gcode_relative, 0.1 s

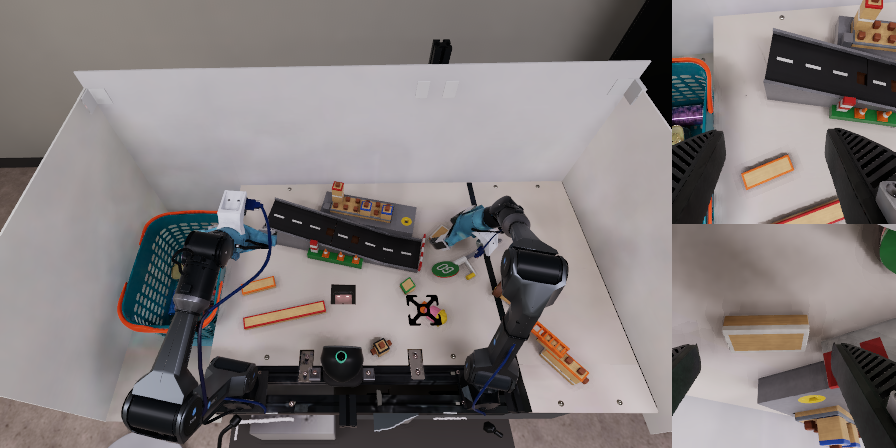R 422 -269 41, 34 37 -86, -72 70 1, 92. L 282 253 258, 64 -6 -77, -10 -100 -1, 68. Camera -196 35 1006, 56 2 -83, 0 -100 -2

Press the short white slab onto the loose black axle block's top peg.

T1 G91 G1 X0.1 Y0.4 Z-1.9 A0.0 B0.0 C0.0 S92.8
T2 G91 G1 X0.0 Y0.0 Z0.0 A0.0 B0.0 C0.0 S69.7
